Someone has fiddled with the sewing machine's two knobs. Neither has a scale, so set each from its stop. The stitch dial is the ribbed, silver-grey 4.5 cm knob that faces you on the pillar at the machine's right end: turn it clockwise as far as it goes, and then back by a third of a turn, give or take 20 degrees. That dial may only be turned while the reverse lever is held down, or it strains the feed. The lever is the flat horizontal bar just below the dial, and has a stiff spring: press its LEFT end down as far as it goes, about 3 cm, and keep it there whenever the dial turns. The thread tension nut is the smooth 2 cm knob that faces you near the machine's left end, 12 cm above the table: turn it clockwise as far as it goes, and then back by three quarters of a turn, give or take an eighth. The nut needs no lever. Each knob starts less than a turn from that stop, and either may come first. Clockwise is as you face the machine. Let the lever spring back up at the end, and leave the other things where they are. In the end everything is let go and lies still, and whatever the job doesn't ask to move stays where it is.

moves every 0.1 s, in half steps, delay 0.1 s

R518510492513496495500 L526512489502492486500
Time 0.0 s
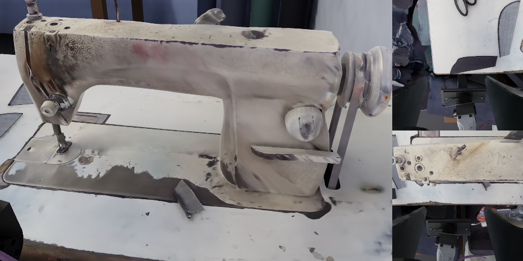C534 R472530372507589545599500484087 L358530391509590543599498484087

R538520486524492492500 L550524478505484472500
R530510479522492494500 L550516478506486473500
R526502475528486490495 L563506471510482466491
R530508482535482489495 L573510472514480458491
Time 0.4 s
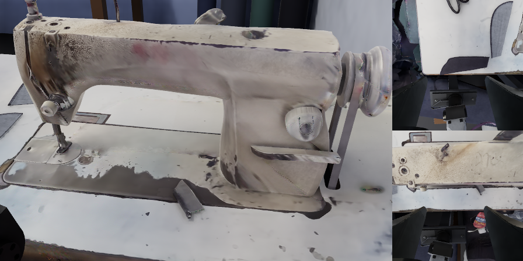C534 R478535370510585552599498483086 L363535389513589543599490489085

R522510482525484491500 L560510474510484466495
R521510481525482491500 L565510471508480461500
R532514486533480487500 L573514475510478457500
R524510486525484491500 L560510474504482463500
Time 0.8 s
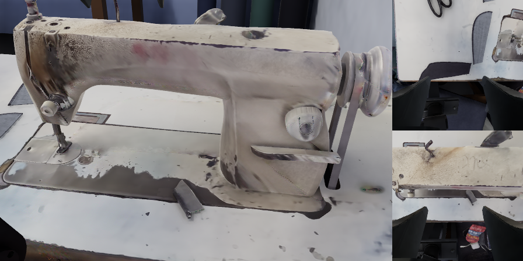C534 R485538368514575564599495485083 L372539386523583550597475497078

R519510485528480488495 L563510474504480460491
R531512490533478485495 L573514477507478457491
R519510488526482489500 L559512475503484465495
R519512491529478486500 L558510472503480462495
